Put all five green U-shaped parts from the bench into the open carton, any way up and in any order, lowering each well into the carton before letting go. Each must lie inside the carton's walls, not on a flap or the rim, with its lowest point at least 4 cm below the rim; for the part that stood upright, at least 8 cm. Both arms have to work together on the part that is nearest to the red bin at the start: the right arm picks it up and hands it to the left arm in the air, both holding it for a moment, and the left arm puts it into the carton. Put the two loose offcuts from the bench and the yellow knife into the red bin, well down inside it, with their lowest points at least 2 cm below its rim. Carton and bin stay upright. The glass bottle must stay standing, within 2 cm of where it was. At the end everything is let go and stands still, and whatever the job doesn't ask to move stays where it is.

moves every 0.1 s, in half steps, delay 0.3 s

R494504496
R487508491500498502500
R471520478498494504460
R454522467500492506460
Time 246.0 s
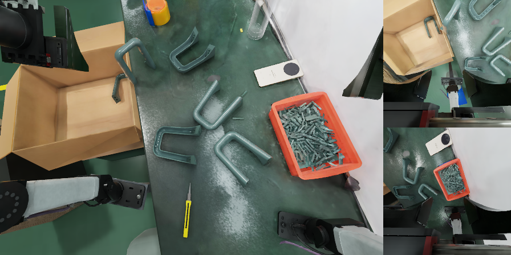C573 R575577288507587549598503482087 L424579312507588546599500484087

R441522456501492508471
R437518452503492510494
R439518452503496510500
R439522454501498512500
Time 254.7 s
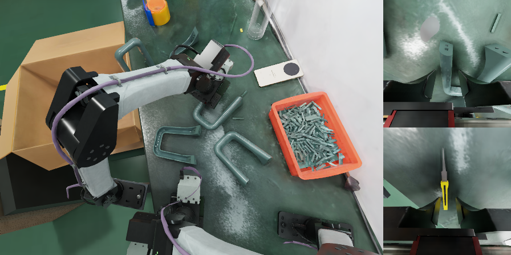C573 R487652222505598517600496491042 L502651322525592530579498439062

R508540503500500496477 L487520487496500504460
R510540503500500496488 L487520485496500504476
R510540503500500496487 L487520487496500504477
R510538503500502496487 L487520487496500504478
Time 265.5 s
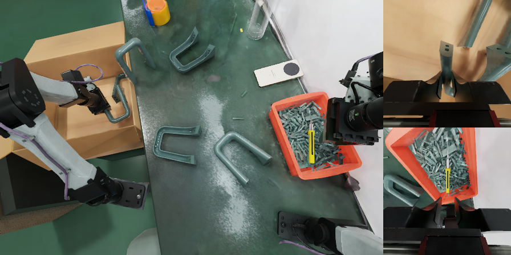C573 R582622277505599515599498483035 L383688330482593533587499549023

R495500508 L500540504506496502490
R495500508 L502540500
R495500508 L502532498
R495500508 L502528502
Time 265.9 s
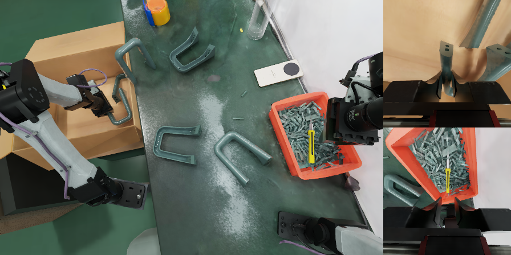C573 R582622277504599515599498483035 L383694329482593533587499550023

R495500508 L500528504
R497500508 L500526502
R499500508 L502522500
R499500508 L502516500
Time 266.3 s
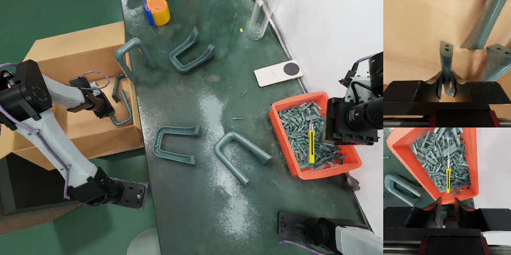C573 R581622277504599515599499483035 L383696329482593533587499550023

R499500508 L502514500502496500533
R499500508 L502516498502496500533
R499500508 L504514494502496500528
R499500508 L507512488500496498500
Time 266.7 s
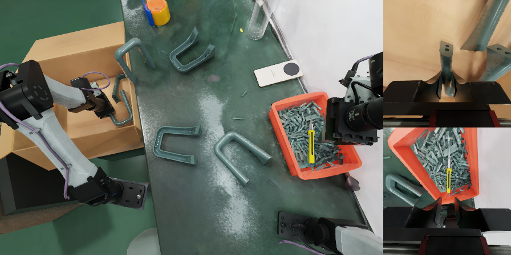C573 R581622277503599515599499483035 L383698330482592534587499550025

R499500508 L507512486
R499500508 L509512487
R500500506 L507514486
R500500504 L507514486
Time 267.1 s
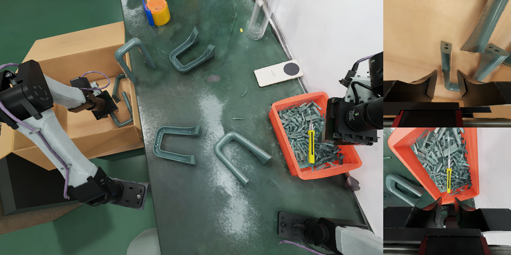C573 R581622277503599515598500483035 L383698330482592534587499550055

R500502504 L507514486
R502502504 L507514486
R502502504 L507514486
R500502504 L507512486
R500502504 L507512486
R500502504 L507510488
R502502504 L505510492
R502502504 L505510490
L505510490
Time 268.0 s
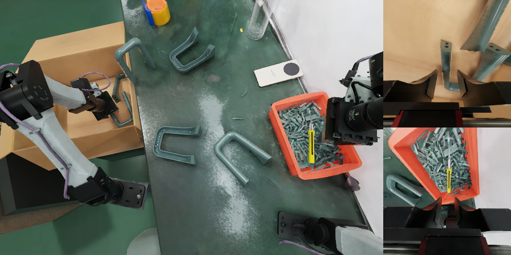C573 R581622277503599515598500483035 L383698330482592535586498551055

L505510490
L505510490
L505510490
L505510490
L505510490
L503506492
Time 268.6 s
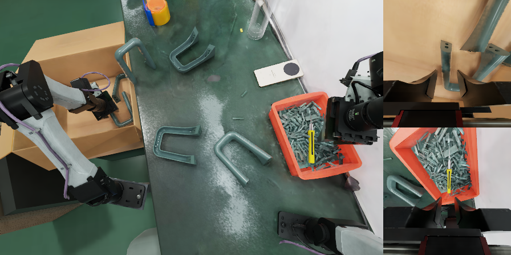C573 R581622277503599516598500482035 L383698330482592535586498551055

L502504496
hold
hold
L502488498
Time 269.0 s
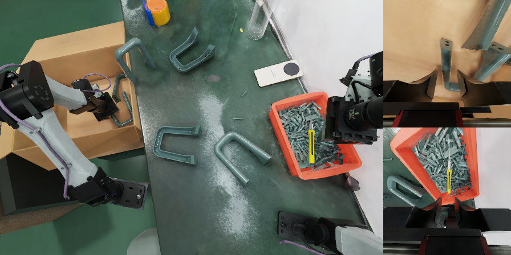C573 R581622278503599516598500482035 L384699329482592534586498551055

L502474496
R496500502498494500500 L504444496498504502500
R490500503498490500500 L504412500500508502500
R488500505498490500500 L499400508502508502500
R479498511498482500500 L501388512504514502500
R467496518498472498500 L510392503498520500500
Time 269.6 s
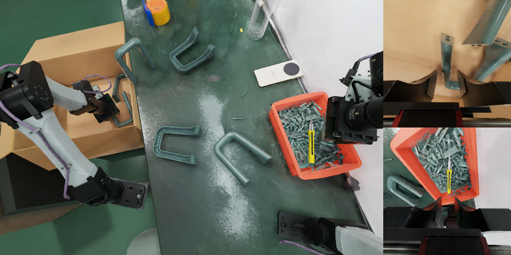C573 R581622278503599516598500482035 L385700327483593532586498551055

R463496520496468498500 L517400491494522498500
R461500520494464500500 L521396489494526498500
R463504518492462499500 L523392491494530498500
R463504514492462499500 L522392495496532498500
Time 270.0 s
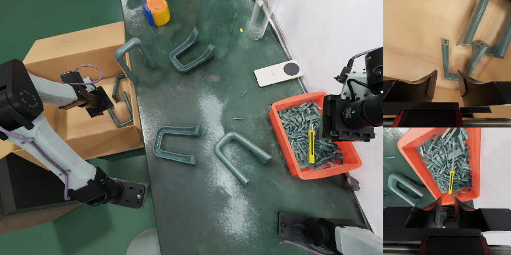C573 R578621279502598518599500490035 L384684329483592536588497548055

R461502514492460497500 L522388501498534498507
R461502514492460497500 L523382510500536498507
R463502514492460497500 L525384510500536498505
R463504510490460497500 L531382510500540498500
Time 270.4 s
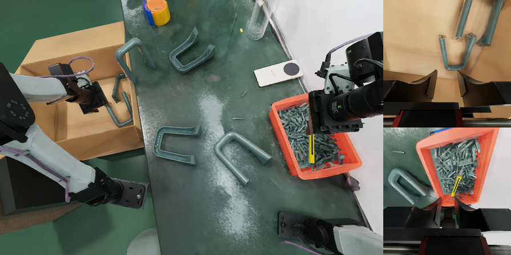C573 R573621283500598518600500504035 L386674327488593535591497540055

R465506508490460497500 L538382508500544498500
R466506504490460497500 L542386507500544498500
R466508502488458497500 L546384507502546498500
R464508504488458497500 L550382507502546498500
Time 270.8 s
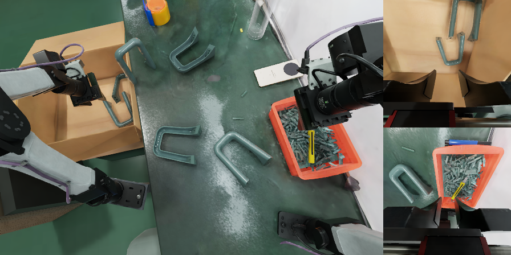C573 R567620287497598519597499524035 L388659329494593537596495526061

R466508502488460497500 L548388507502546498500
R464510500488458497500 L552386509504546498500
R464510500486456495500 L558386510504548496500
R466510500486460495500 L556394506504546496500
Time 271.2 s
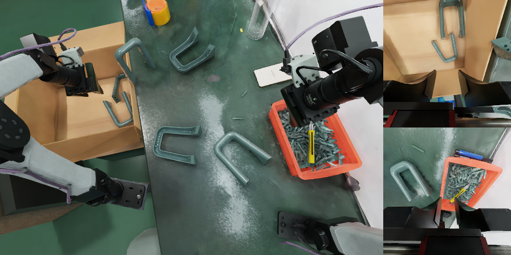C573 R562620290494598519592498540035 L392648332501593537599494511061

R462514502486456495500 L560394508506548496500
R460514501486450495500 L564396506506548496500
R468514496486460495500 L554414501504538498500
R466516498488458495500 L558418504504540498500
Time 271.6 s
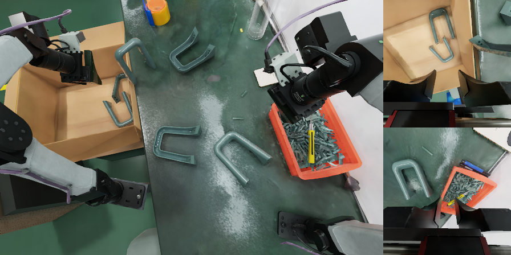C573 R557620294491598517583498556035 L397636336510592538599493491061

R462518498488454495500 L560422504502542496500
R454522505488446495500 L567416510502546496500
R447526507486442497500 L573422517502548494500
R447532507486442495500 L577436511498548494500
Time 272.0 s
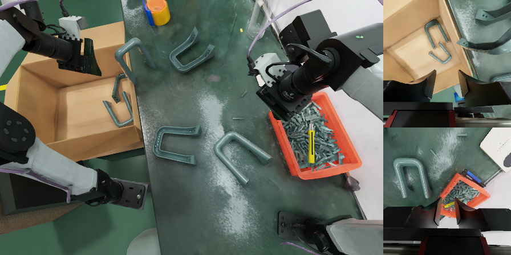C573 R552620296489598515571497570035 L403626340516591539596494474061

R445534507488440495500 L580442507496548494500
R443544506488440495500 L582444507496546494500
R443550506488440497500 L582446507496544494500
R462542500488456497500 L563462494496534496500
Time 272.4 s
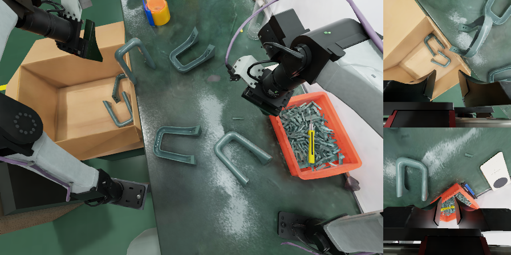C573 R543623301486598512548497587035 L412613348525588540589495454061

R468548500490462497500 L561476492494530496500
R470548500492466497500 L557484492492528495500
R466552504494468500500 L558482502496528496500
R470548502494474500500 L548486495496524496500
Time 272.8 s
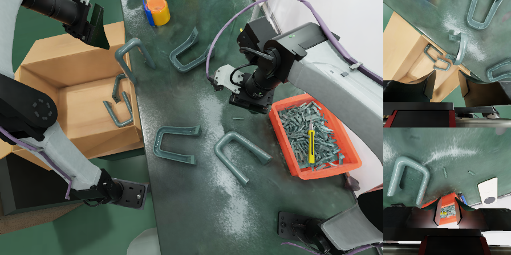C573 R536628303484599506526498597035 L421607353533587537579496439061

R474546502496480500500 L541494487496520496500
R480544499496484500500 L533498486496516498500
R482546495494486498500 L531500490498514498500
R485552489490488497500 L533504492498514498500
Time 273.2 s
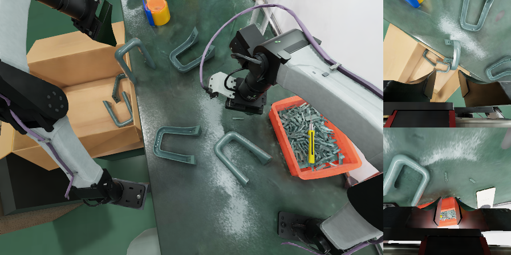C573 R533632304484599503514499599035 L427606356536587533573495432061

R487556485488490495500 L530506494498514498500
R491552483488492495500 L527506492496512498500
R491550481490492495500 L524510494496512498500
R491550481490492497500 L524512496496512498500
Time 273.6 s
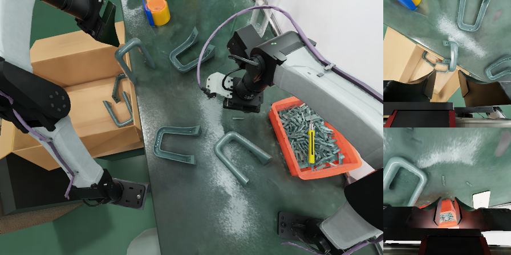C573 R531633306482598505511497599035 L429607356537587532571495430061

R493546482490492495500 L522506493498512496500
R493540484490494497500 L520502493500510496500
R493536484490494495500 L520498493500510496500
R493536482488494495500 L518494493502510498500
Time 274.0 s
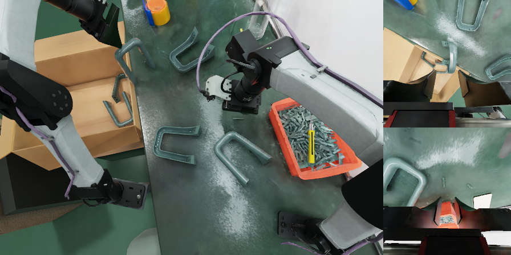C573 R531636306483598505510497599035 L431609356538588530570494429061

R495536480488494495500 L518490495504510498500
R495536480488494495500 L518490495502508498500
R495534480488494495500 L518488495502508498500
R495536480488494495500 L518486495504508498500
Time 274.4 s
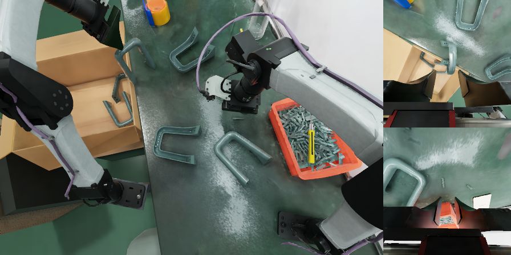C573 R531637307482598505509496599035 L431610356538588528570492429061

R495534480488494495500 L518486495502508498500
R495534480488494495500 L518488495502508498500
R495536480488494495500 L516486495502508498500
R495534480488494495500 L516486495502508498500
R495536480488494495500 L516486495502508498500
R495534480488494495500 L516486495502508498500
R495536480488494495500 L516486495502508498500
R495534480488494495500 L516488495502508498500
R495534480488494495500 L510492493502506498500
R495534480488494495500 L505496492
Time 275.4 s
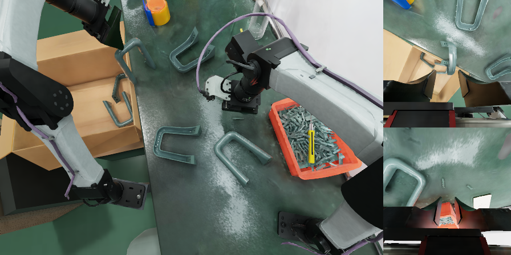C573 R531637307482598505509496600035 L431610356538588529569493428061

R495534480488494495500 L503496492
R495534480488494495500 L501498490
R497530482490496495500 L501498490
R499520486492498497500 L501498490
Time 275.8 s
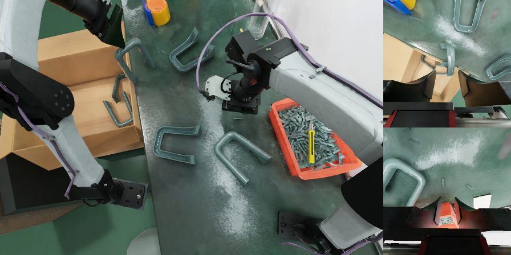C573 R531637307482598505509496600035 L433609357540587529568494427061

R500508494 L501498490
L501498490
L501498490
L501494492
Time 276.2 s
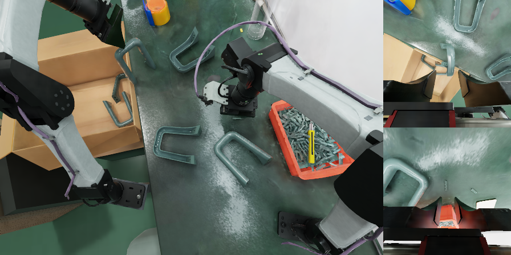C573 R530641305484599501507501600035 L433609357540587529567494426061

L500492494
L500492494
L500492494
L500492494
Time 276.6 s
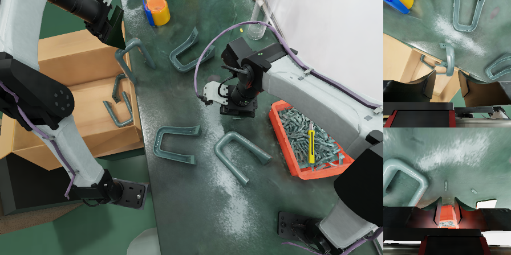C573 R530641304484599500507501600035 L433610356540587528567493426061

L500492494
R498512496 L503496492
R497522492 L505498492
R495538490498498498500 L508504495502498500500
R489544489 L512500501506496500500
R486544495 L516498505510494501500
R486542495 L513492511512492501500
R488534501 L511488515514492501500
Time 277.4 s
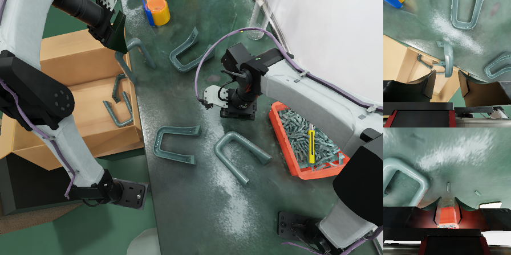C573 R530645303485599498507503600035 L434614354540588524567489426061

R490528505 L507490518514492503500
R490524507 L505494516514492503500
R490524505 L505496516512492503500
R492528503 L503494516512492503500
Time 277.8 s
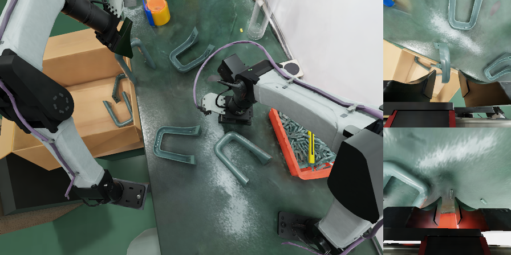C573 R529651301485599497505504600035 L437618354541588523567488427061

R494536502 L501492518514492503500
R494544502 L501492516514492505500
R494552502 L499490516512492505500
R494558500 L497482518514492505500
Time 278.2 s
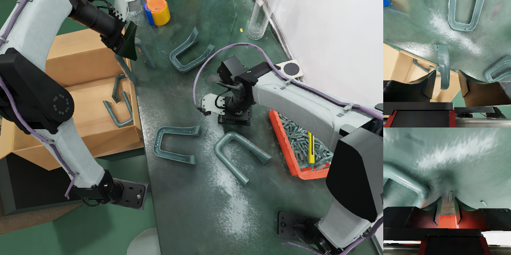C573 R529652301485599498505503600035 L438622354541588523567488427061

R494566500 L495480516512494505500
R494566500 L493480512510494505500
R494566500 L491476511510494505500
R494564500496502500465 L491476511510494505460
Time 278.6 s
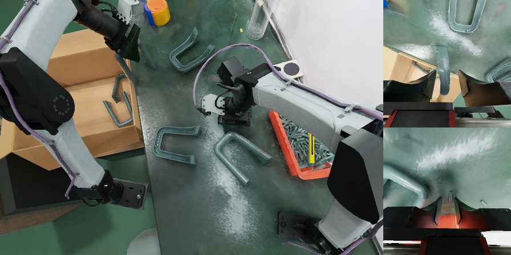C573 R529652301485599499505502600035 L439624355541588524567488427061

R494564500496502500465 L491476509510494505460
R495564492492500499482 L491476511510494505460
R497564484490500499500 L491476509510494505477
R497564484490500499500 L493476510510494505480
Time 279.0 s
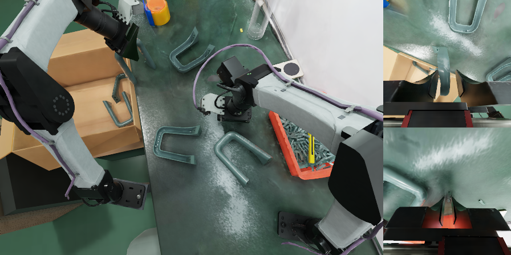C573 R529653303485599502506499600011 L439625355541588525567489427035

R499564484490500499500 L491476509510494505480
R497564484490502499497 L491476509510494505480
R499542490492500501497 L491466511510494505490
R498518496494500502497 L489454513510496505490
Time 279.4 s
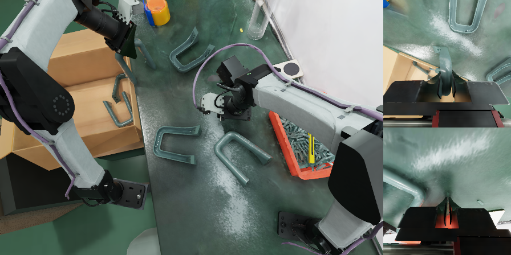C573 R528653303485599503506498600004 L439625355541588525567489427020

R496486496494500502497 L489432511510496505490
R496454496494500502497 L489416511508496505490
R496430498494500502497 L490418503504496504490
R500410498 L488434493496496504490
R505422492 L489466487490496503490
R509438487 L489488483486496503490
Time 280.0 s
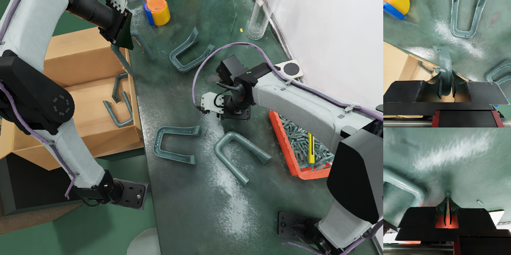C573 R528652303484599502506499600004 L440616358541586530567493427020

R511454485 L489504483486496503490
R507458490 L489506489490496503490
R504460496 L490508493494496504490
R502460500 L490506499496496504490
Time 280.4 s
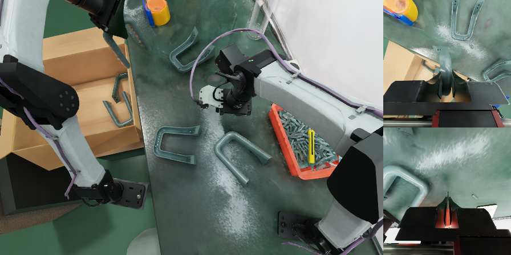C573 R527645304484599500505501600004 L440605359541585533567495426020

R502462502 L490506501498496504490
R502462502 L490506501498496504490
R502462502 L490504503498496504490
R500462502 L490506501498496504490
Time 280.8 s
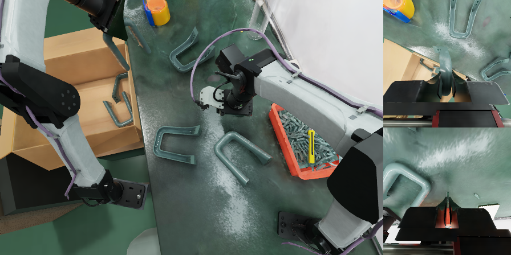C573 R528644303485599498505503600004 L440606357541586530567493427020

R500462502 L490504503498496504490
R500462502 L490506503498496504490
R502464502 L490506503498496504490
R502464502 L490506503498496504490
R502466500 L490504503498496504490
R500468500 L490506503498496504490
R500468500 L490504505498496504490
R500468502 L490506505500496504490
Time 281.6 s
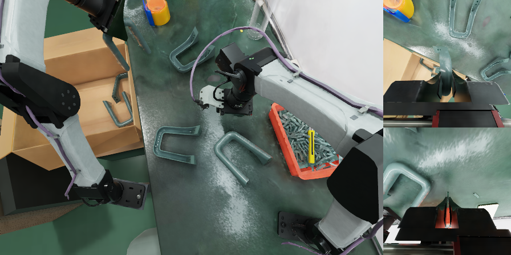C573 R527643303485599498505503600004 L440606357541586529567493427020

R500468502506502504497 L490506505500496504490
R500468502506502504497 L490506503498496504490
R500470502506500504497 L490506501498496504490
R500470502506500502497 L490506501498496504490
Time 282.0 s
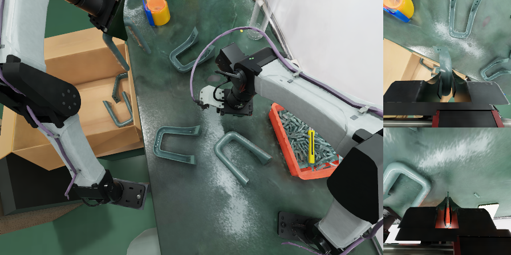C573 R528643303485599498505503600004 L440605357541586529567492427020

R500470502506500502497 L490506503498496504490
R500470502506500502497 L490506501498496504490
R502470502506502502497 L490506501498496504490
R502470502506502502497 L490506503498496504490
R502470502 L490506503498496504490
R502472502 L490506503498496504490
R502472502 L490506503
R502472502 L490506503500496504490
R502460502 L482504505500494504490
R504448502504504502497 L472502502498492504490
R518422501504518502497 L448500501498486504490
R530404498504530500497 L426494503498480504490
R531418492504526500497 L432496504498482504490
R547428489502536500497 L424492503498480504490
